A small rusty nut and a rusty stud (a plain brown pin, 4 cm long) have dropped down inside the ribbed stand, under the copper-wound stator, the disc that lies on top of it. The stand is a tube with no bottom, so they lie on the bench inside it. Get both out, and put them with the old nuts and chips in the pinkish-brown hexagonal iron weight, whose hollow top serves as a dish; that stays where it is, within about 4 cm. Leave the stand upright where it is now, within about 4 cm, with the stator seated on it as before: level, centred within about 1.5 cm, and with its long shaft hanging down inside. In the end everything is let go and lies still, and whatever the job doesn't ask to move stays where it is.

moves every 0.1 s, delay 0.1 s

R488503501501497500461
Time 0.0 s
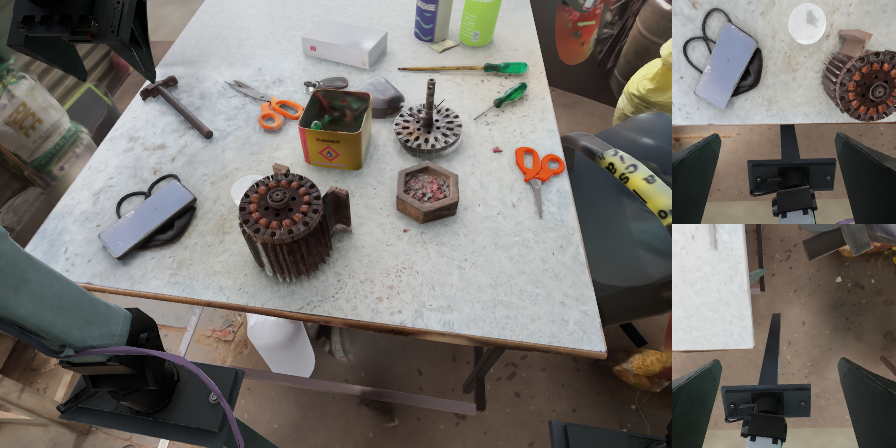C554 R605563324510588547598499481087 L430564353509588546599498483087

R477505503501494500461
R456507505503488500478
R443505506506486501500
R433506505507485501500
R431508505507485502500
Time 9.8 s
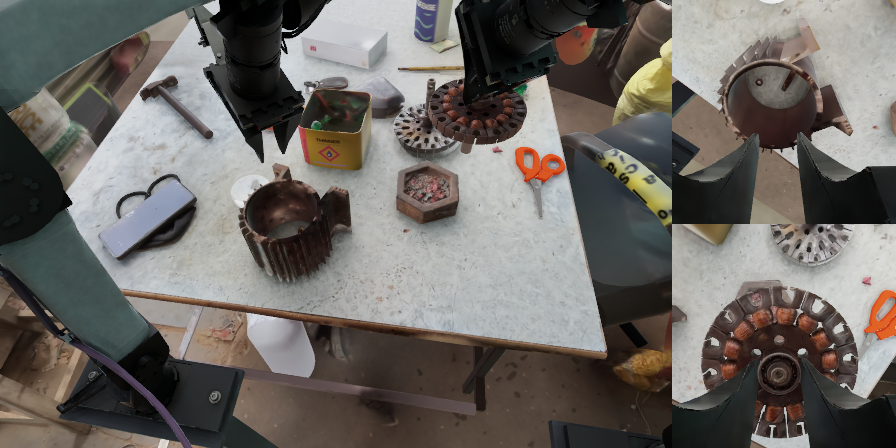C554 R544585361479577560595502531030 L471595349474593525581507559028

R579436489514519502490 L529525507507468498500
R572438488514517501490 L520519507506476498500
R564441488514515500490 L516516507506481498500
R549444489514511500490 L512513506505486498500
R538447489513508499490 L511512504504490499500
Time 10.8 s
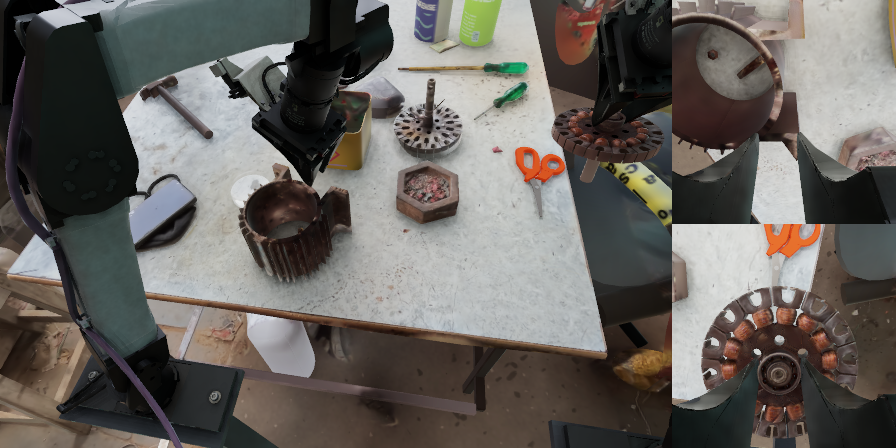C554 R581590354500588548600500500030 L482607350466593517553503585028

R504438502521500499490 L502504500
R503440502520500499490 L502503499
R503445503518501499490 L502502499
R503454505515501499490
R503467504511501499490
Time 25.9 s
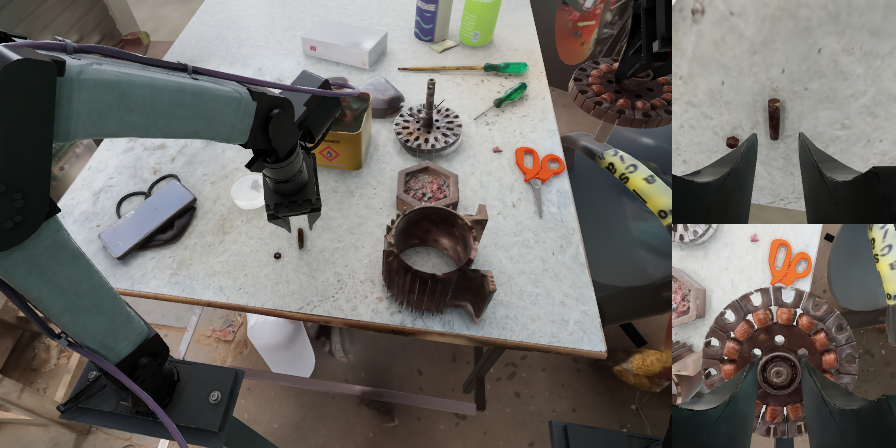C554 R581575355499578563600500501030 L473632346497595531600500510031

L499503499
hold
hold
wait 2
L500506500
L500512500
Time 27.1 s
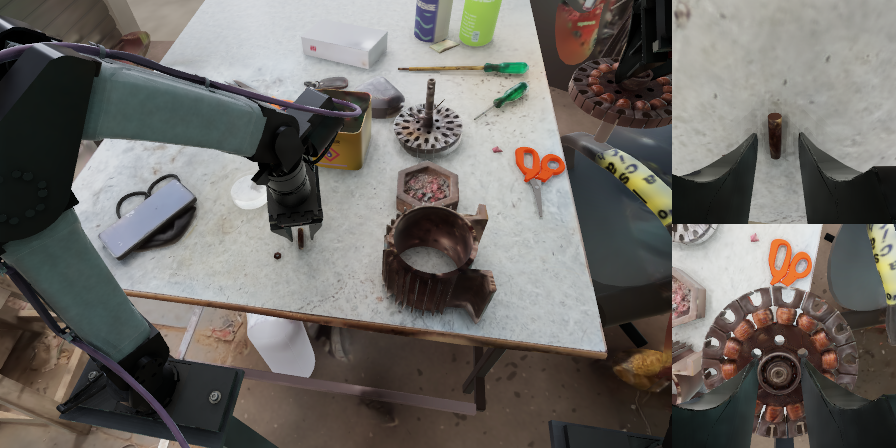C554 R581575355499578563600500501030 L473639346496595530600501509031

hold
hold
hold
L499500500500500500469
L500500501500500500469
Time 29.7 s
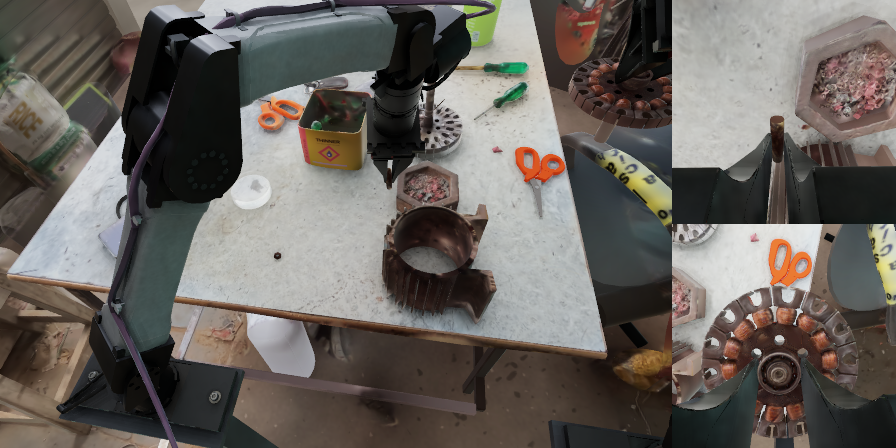C554 R581575355499578563600500501030 L513621361497595530600504498008

L534511514504498498492
L518513507503498499492
L511512504502498499492
L508508503503498498492
L504509501502498499492
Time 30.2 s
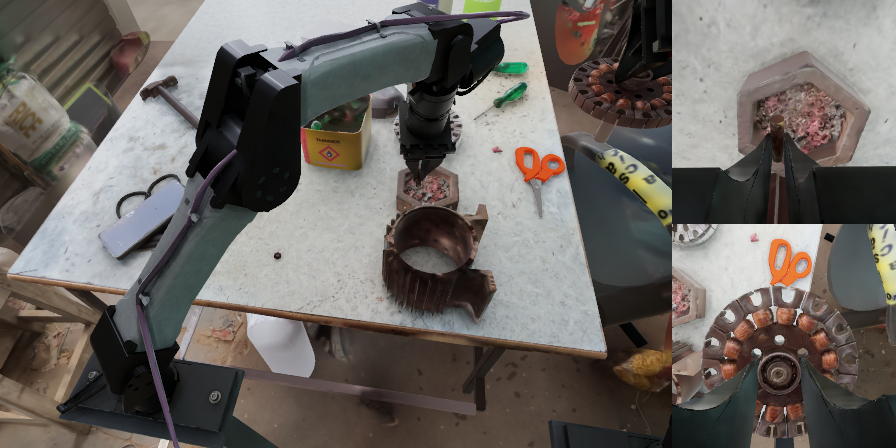C554 R581575355499578563600500501030 L523627366499595532600502497008

L501510498
L501506498
L502502499
L502500499
L503498499
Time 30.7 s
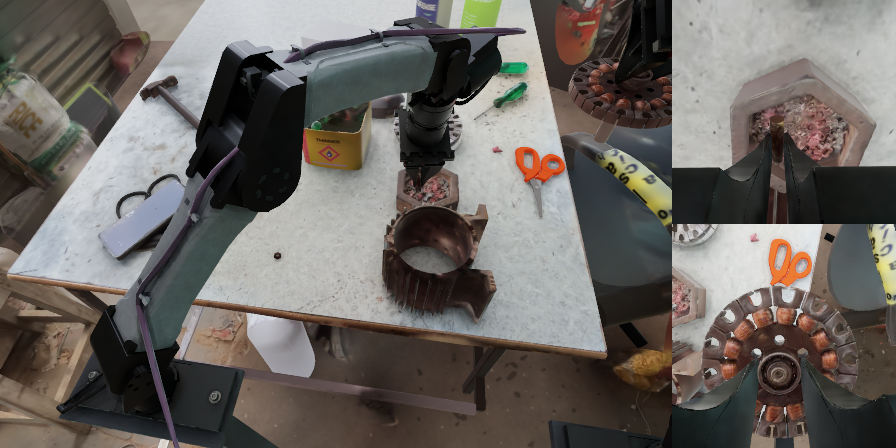C554 R581575355499578563600500501030 L523631366499595532600502497008

L503497499
L503497499
L503497499
L503497499
L502498500
L501498501
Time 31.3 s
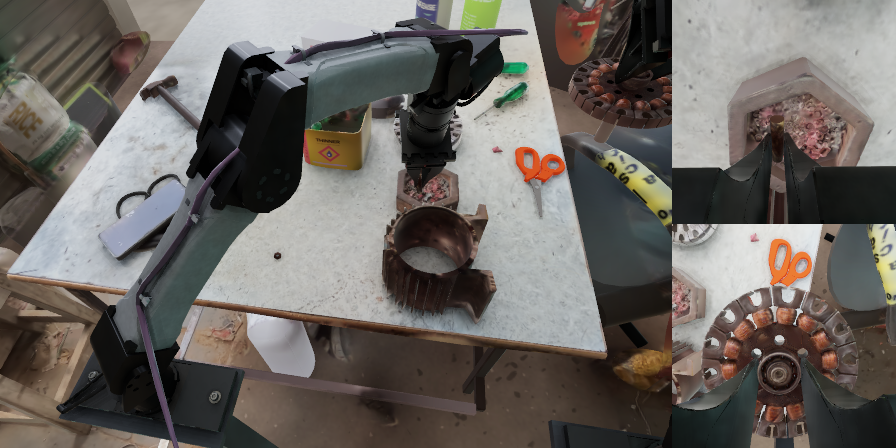C554 R581575355499578563600500501030 L524631366498594533600502499008

L500498501
L500498501
L501498501
L500498501
L500498501
L500498500
L500498500
hold
L500498500
L500498500500500500514
L500498500500500500512
L501498500500500500510
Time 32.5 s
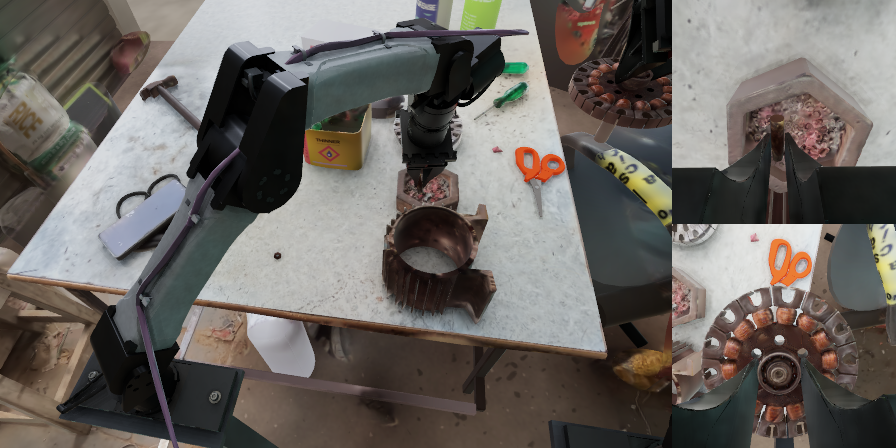C554 R581575355499578563600500501030 L524631366498594533600502499015

hold
hold
L501498501
L502486501502500497500
L502475502504500495500
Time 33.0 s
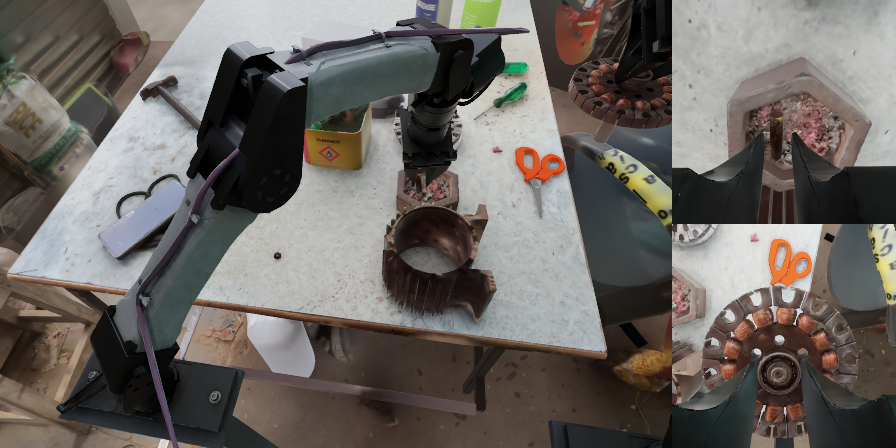C554 R581575355499578563600500501030 L524630366498594533600502499020

L494457498505501492500
L485439495506501489500
L463452484501503493500
L445476475495504497500
L429503469489506503500
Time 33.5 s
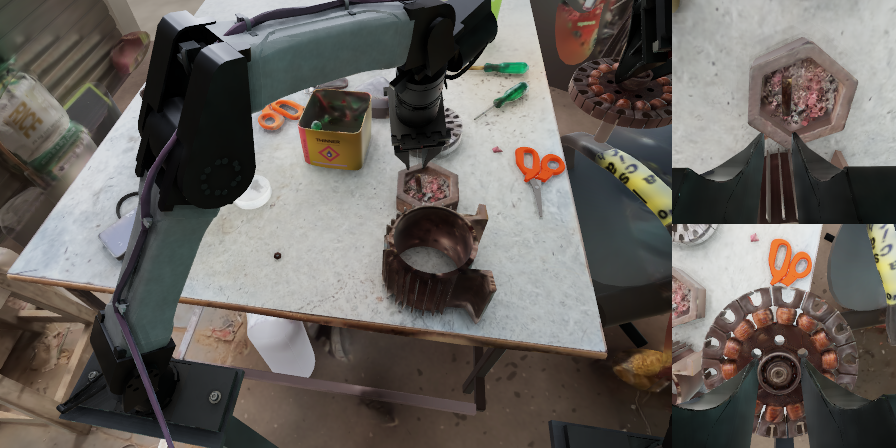C554 R581575355499578563600500501030 L518616363506592538600494498020

L425517467486507505500
L429520465486508504500
L432518465488508502500
L436520467491508501500
L439525468492507500500
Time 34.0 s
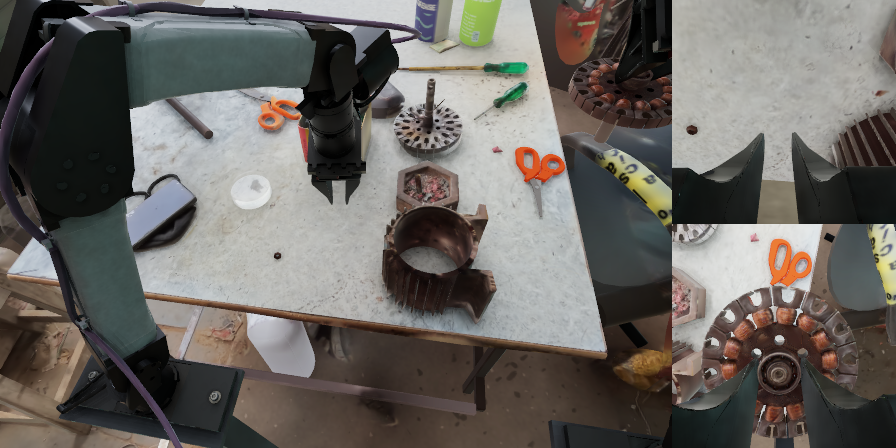C554 R581575355499578563600500501030 L488622350500597523600501496020

L449525472494507500500
L457524475495506500500
L469518481496506499500
L475515484497505498500
L482511488497504498500
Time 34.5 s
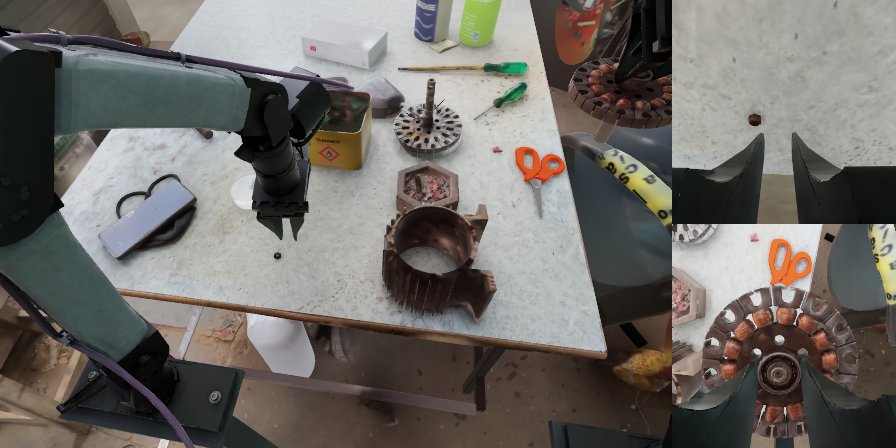C554 R581575355499578563600500501030 L469631341499599517600503492020

L485509488497503498500
L491506492498503498500
L495503494499502498500
L498502495499502498500
L498502495499502498500
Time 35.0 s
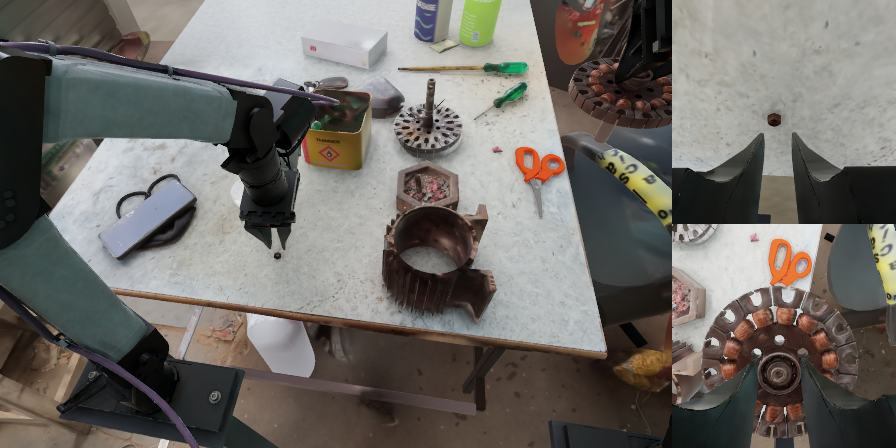C554 R581575355499578563600500501030 L465634339499599515600503491020

L498502495499502498500
L498502495499502498500
L498501496
hold
hold
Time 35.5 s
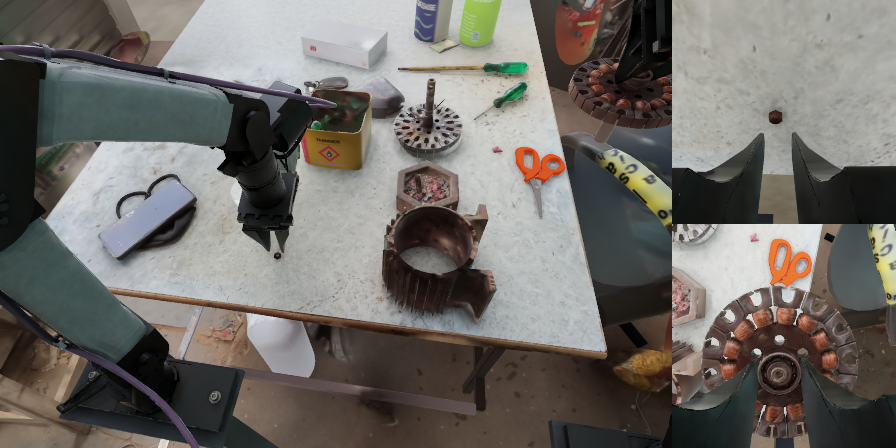C554 R581575355499578563600500501030 L464634338500599515599502489020

hold
hold
hold
L500506501500499500511
L500512502500499500511
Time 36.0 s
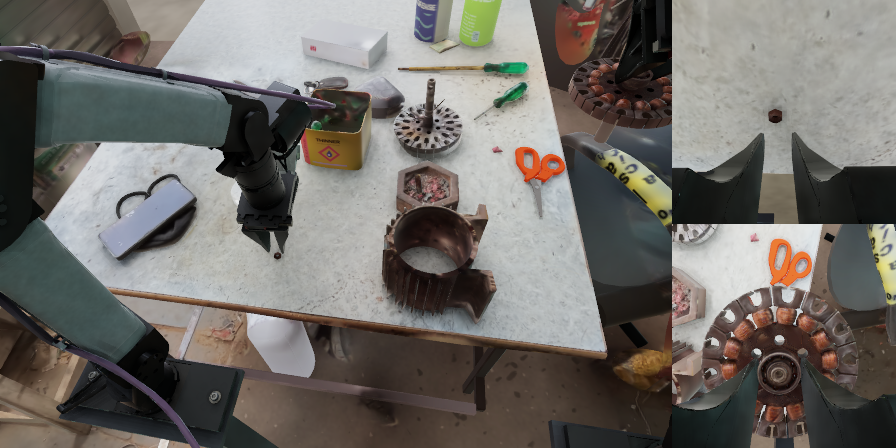C554 R581575355499578563600500501030 L464634338501599515599501489022

L499514501499500500506
L498516499
L498516497497500502500
L498516496496500503500
L498513496496500503500
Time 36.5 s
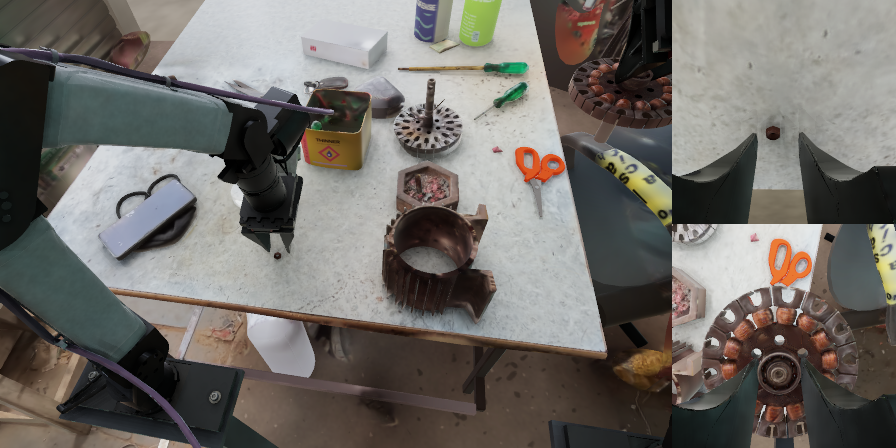C554 R581575355499578563600500501030 L465637339503598518599499489031

L498510497497500502500
L499508497498500502500
L498508497497500502500
L498507497497500502500
L499507497497500502500
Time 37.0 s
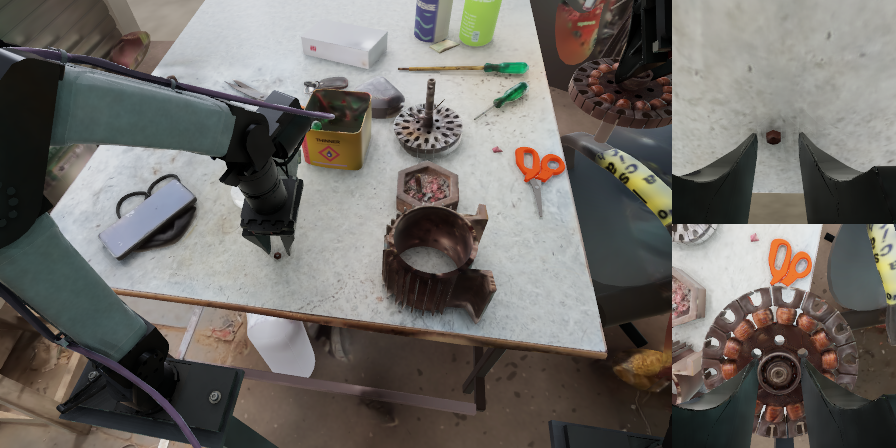C554 R581575355499578563600500501030 L464638339502599517599499489031

L499505498
L499503499
hold
hold
L500501500500500500469
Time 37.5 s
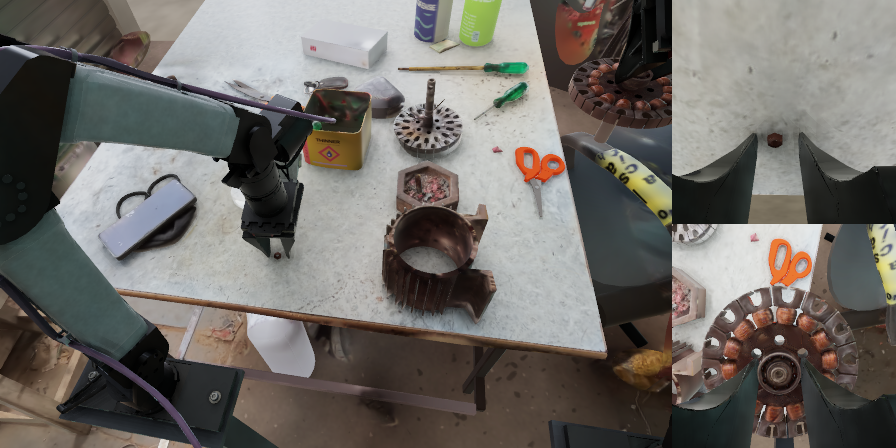C554 R581575355499578563600500501030 L464640338501599515599500489031

L500501500500500500469
L499501500500500501487
L499501500500500501491
L499501500500500501491
L499501500500500501491
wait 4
L501489504505500498491
L503477507509499496491
L512457514516500492491
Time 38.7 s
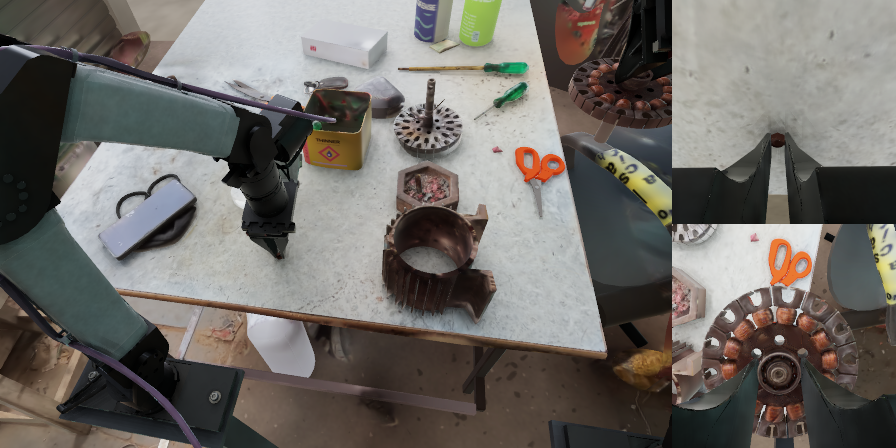C554 R581575355499578563600500501030 L465639338502599515599499489010

L521440520521501489491
L540441524518505492491
L556448527514507495491
L567463526508508500491
L568477522502507504491
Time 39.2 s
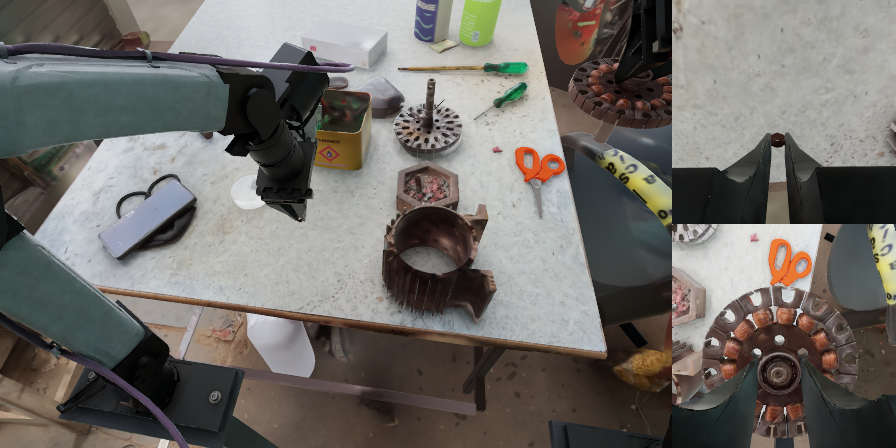C554 R581575355499578563600500501030 L478622346512594531598494480010

L570486523502506504491
L571486526504505502491
L571487527506504500491
L571489528507503498491
L567492527507502497491
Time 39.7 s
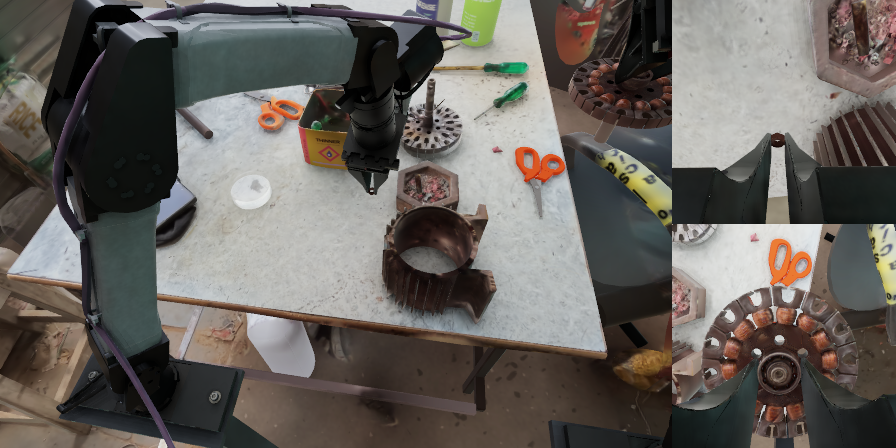C554 R581575355499578563600500501030 L507620356509595529595501468010

L563493525507501497491
L549501520506500497491
L538508515506500497491
L522511507504499498491
L513511504503499498491
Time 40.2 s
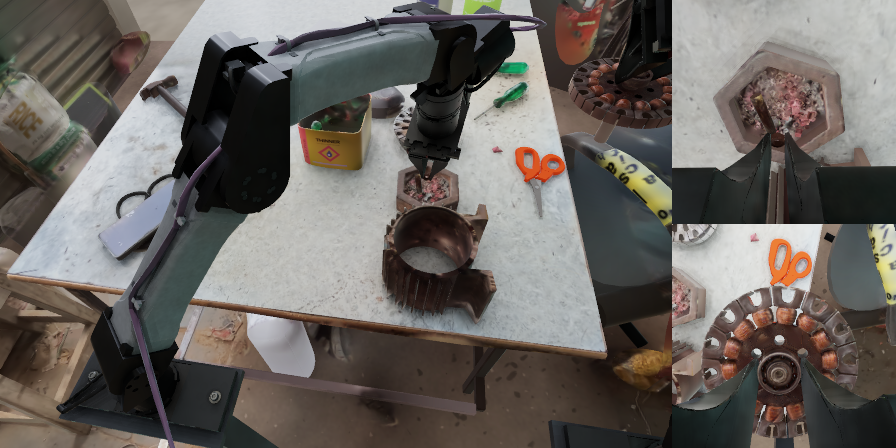C554 R581575355499578563600500501030 L527625364511594533593502464010

L510506503503498497491
L506505501502498498491
L502508498
L501509497
L501506497
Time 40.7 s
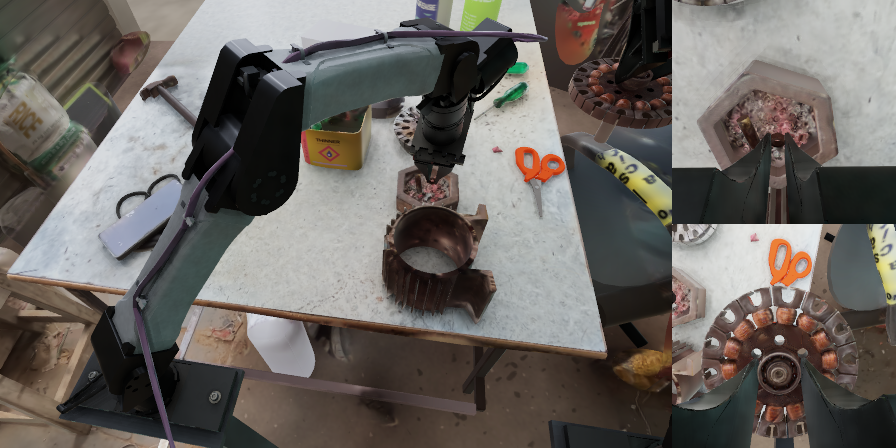C554 R581575355499578563600500501030 L529629366513593535593501464010

L501503498
L503500498
L503500498
L503499499
L503500499
L502500498
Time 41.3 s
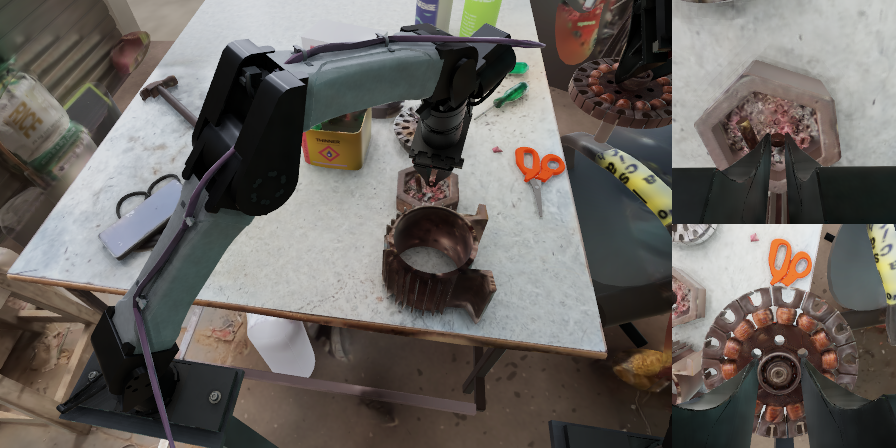C554 R581575355499578563600500501030 L529630366512593535593501465010

L502500498
hold
hold
hold
hold
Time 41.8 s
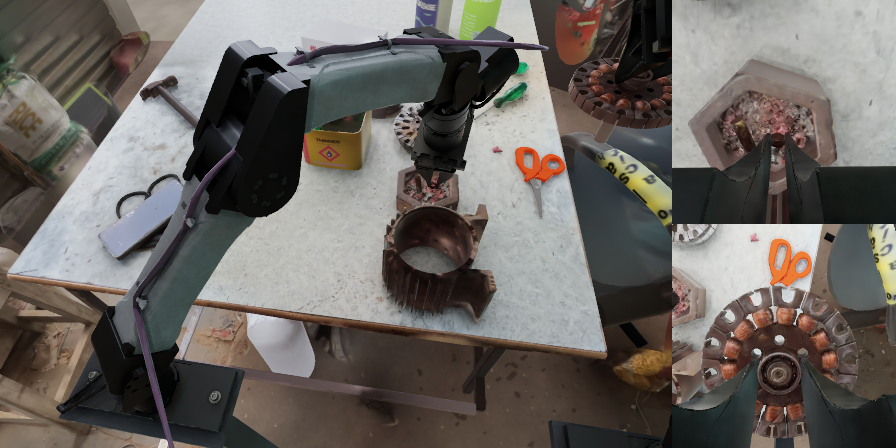C554 R581575355499578563600500501030 L530630365512593536594501465010

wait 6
L500499500500501500514
L500499500500501500512
L500498500500501500509
hold
hold
hold
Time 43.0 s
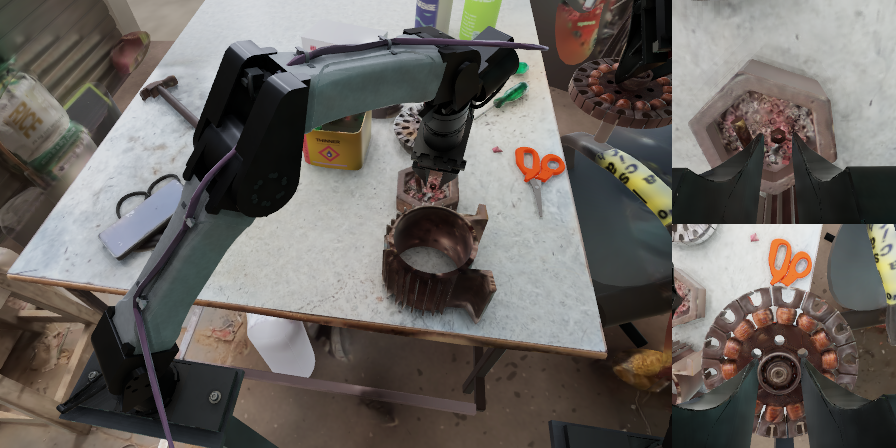C554 R581575355499578563600500501030 L530630365512593536594501465021

L500487501502500498500
L501476502504500496500
L502453501506500493500
L503430501508500489500
L497416485506500493500
L491414470502499499500
L503433453501494500500
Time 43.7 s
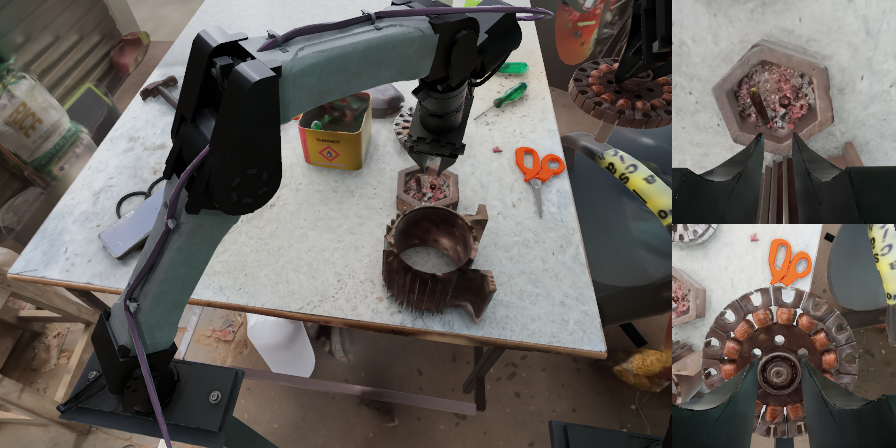C554 R581575355499578563600500501030 L527617361512593536594502465021

L517454443502489497500
L524473439502484496500
L526480441502481494500
L524486457503480493500
L519495468502481494500
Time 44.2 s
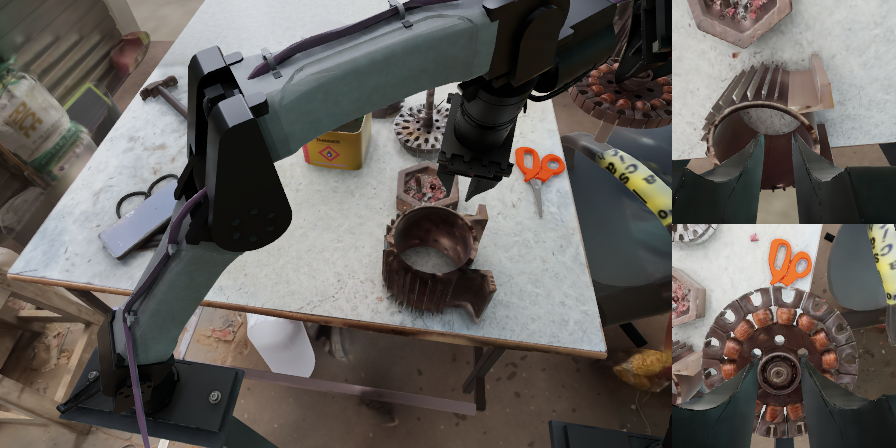C554 R581575355499578563600500501030 L532604335505594535596505472021

L514507481501484496500
L510515488501487498500
L506517494501491500500
L503519497501494500500
L502514500501496500500
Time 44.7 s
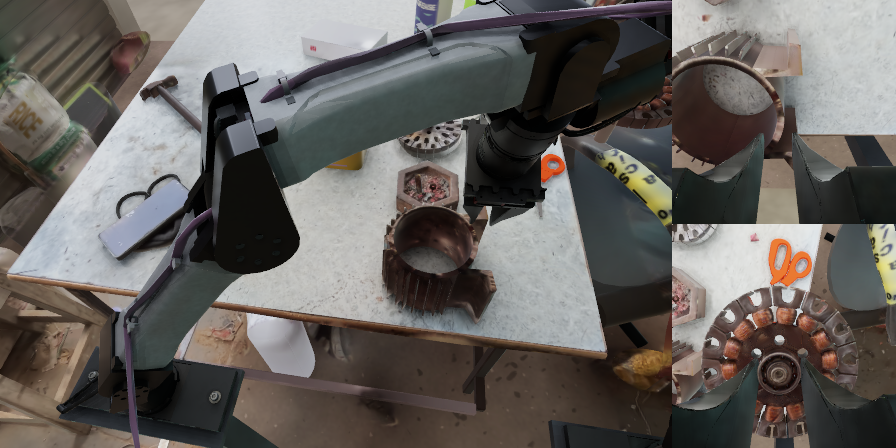C554 R581575355499578563600500501030 L537606327504593536599502485021

L499507500501497501500
L501498501501497499500
L501497501501497499500
L501497501
L501497501
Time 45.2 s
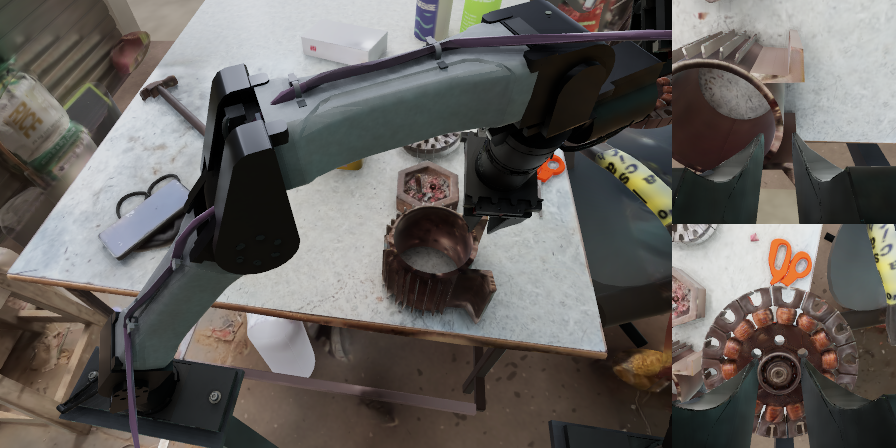C554 R581575355499578563600500501030 L537609327502593536599503487021

L502497501
L502497501
L502499500
L501501500
L500502500
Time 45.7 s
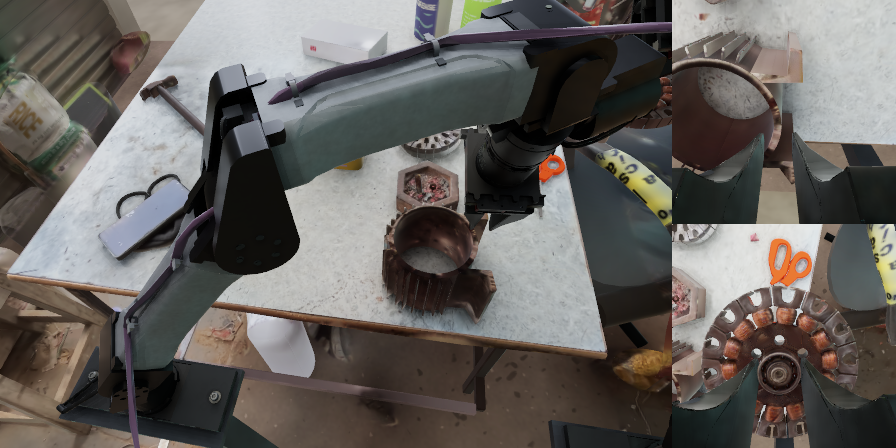C554 R581575355499578563600500501030 L537608327503593537599502489021

L500502500
L500503500
L500503500
hold
hold
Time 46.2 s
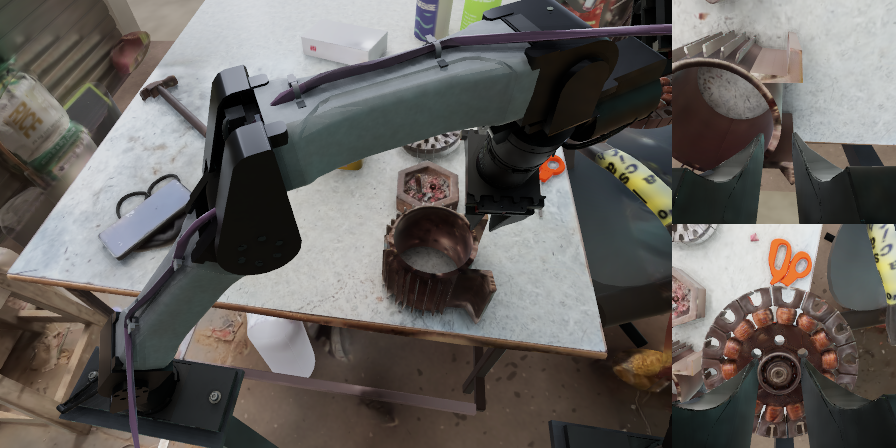C554 R581575355499578563600500501030 L537608327502593537599502489021

hold
hold
L500511500500501500514
L500521499500501500514
L496528498500501501508
L495522497
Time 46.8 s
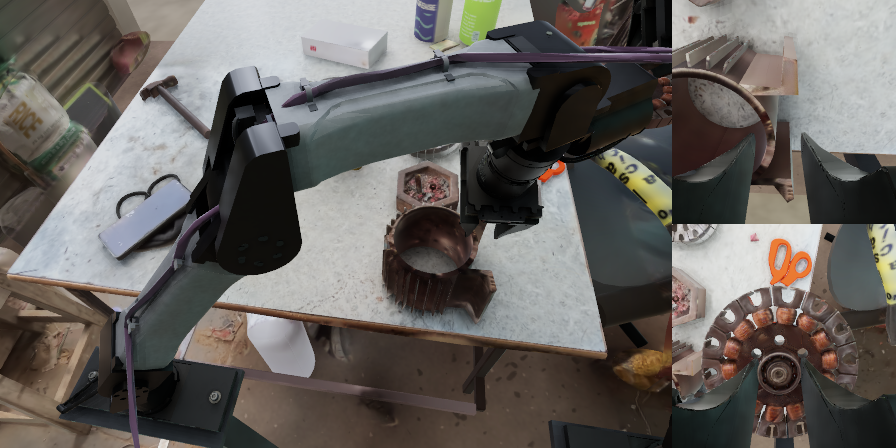C554 R581575355499578563600500501030 L538615327502593537599503489034

L496511497
L497502498501502497500
L498496499501502497500
L498493499501502497500
L500490499501501496500
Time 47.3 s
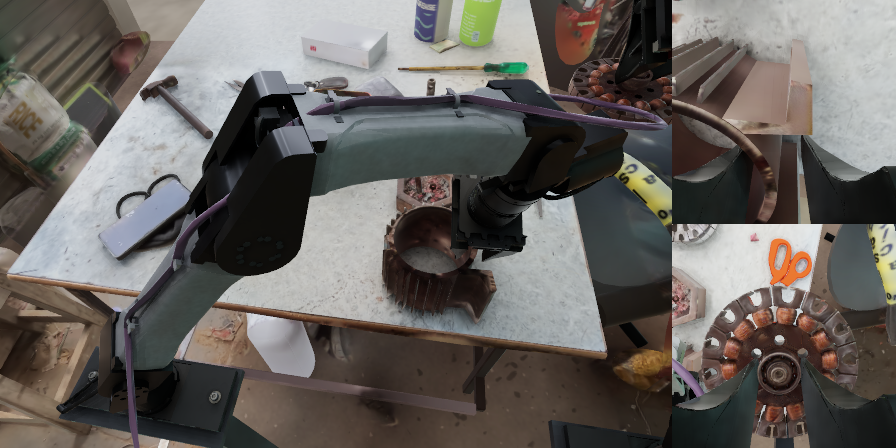C554 R581575355499578563600500501030 L537626327499593536599506488034

L499490499501502496500
L499487499501502496500
L499485499501502497500
L499482499501501496500
L500482499501502496500
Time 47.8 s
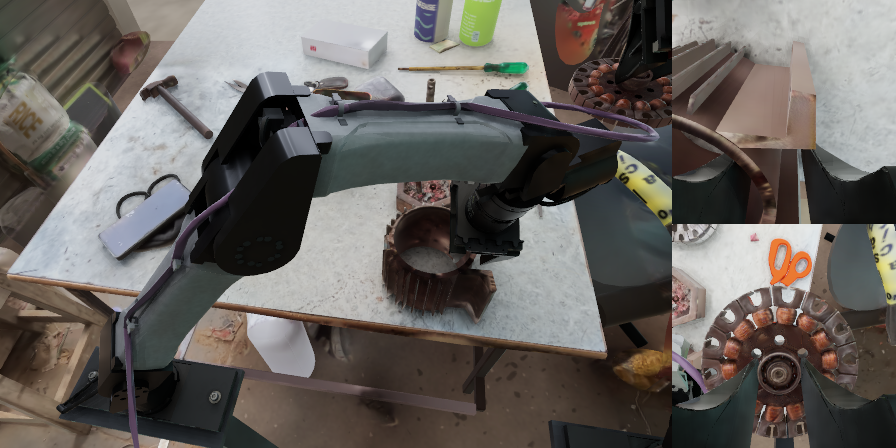C554 R581575355499578563600500501030 L537629327499593536599506488034

L500482499501502496500
L500482499501501496500
L501484499501501496500
L500490500
L500498499
L499503499
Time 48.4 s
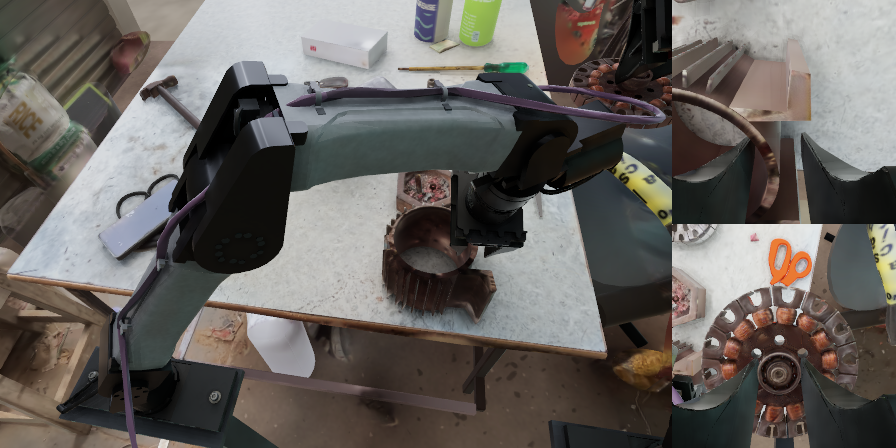C554 R581575355499578563600500501030 L537623327503593537599501488034

L499503499
L500503499
L500502500
hold
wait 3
L500501500500500500466
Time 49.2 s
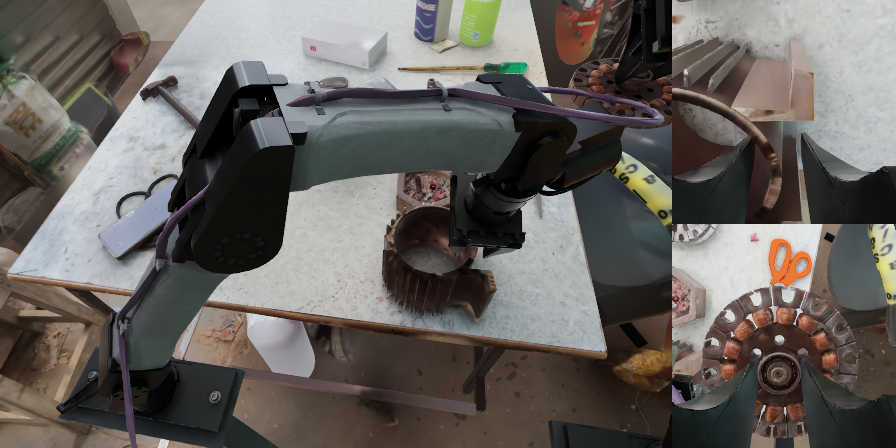C554 R581575355499578563600500501030 L537624327503593537599502487034

L500501500500500501466
L500501500500500501485
L498502500500501502492
L499501501500501501492
L499501500500501501492
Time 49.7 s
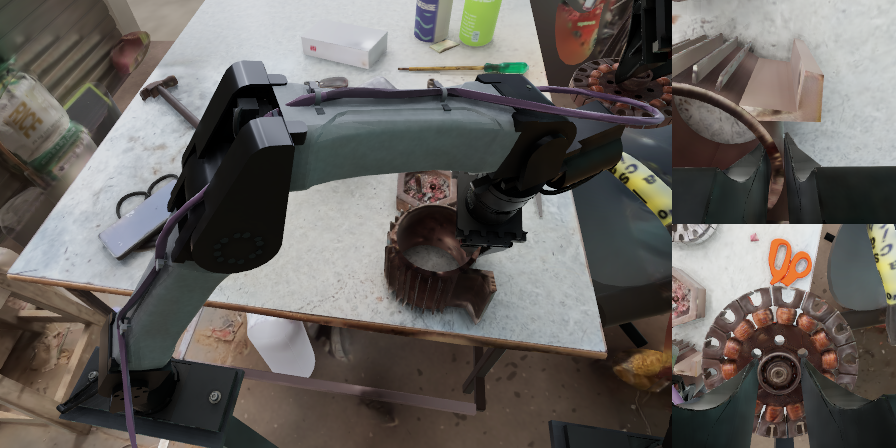C554 R581575355499578563600500501030 L537624327504593537599501488009

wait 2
L500493503502501500492
L500485505504501499492
L500465507506501498492
L499445509508501497492
L488432511508499495492
L484421515509497490492
L469428521510492487492
L450432523511489486492
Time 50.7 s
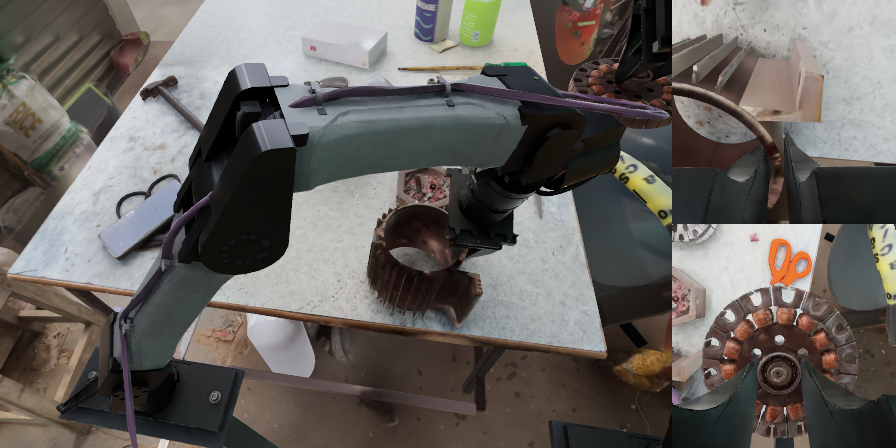C554 R581575355499578563600500501030 L531622324494594534599511487009

L434438530512481487492
L428446536512475490492
L436456540512469491492
L443463540512466491492
L451466539512465491492
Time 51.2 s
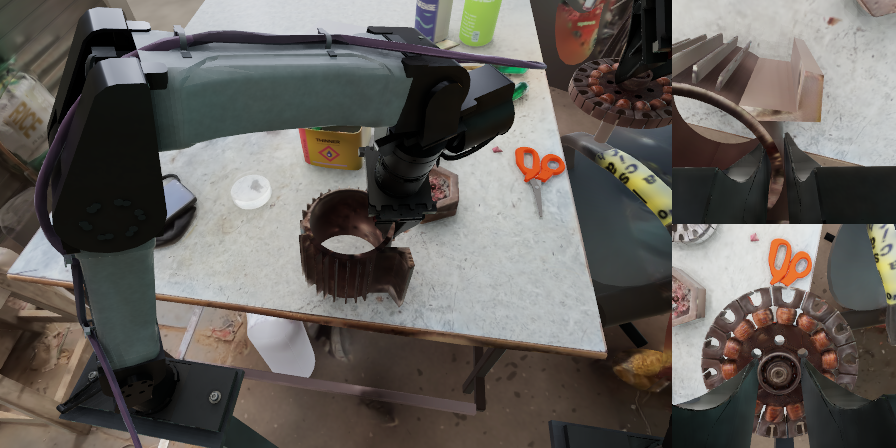C554 R581575355499578563600500501030 L506616331486594532599511511009

L453466536512465492492
L456466536512464493492
L457466535512464493492
L458468535512464494492
L457469534512464495492
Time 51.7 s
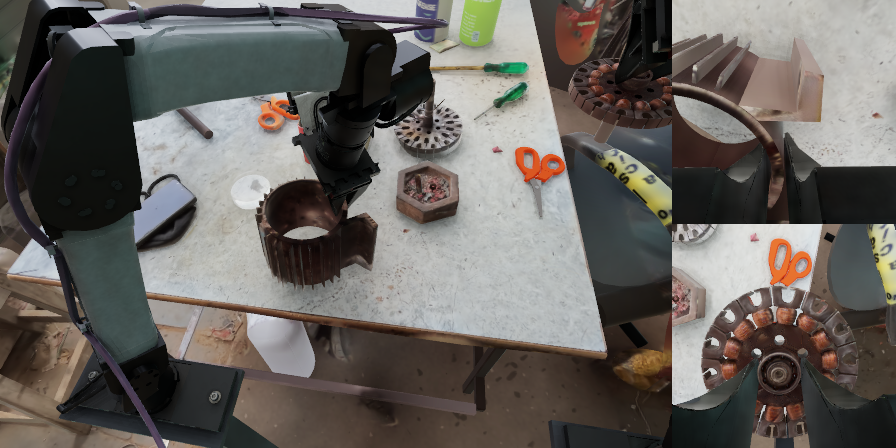C554 R581575355499578563600500501030 L489616343473593524584511553009

L459474532512466496492
L462480531511468497492
L475492524511476496492
L485505517509484497492
L494511510507490497492
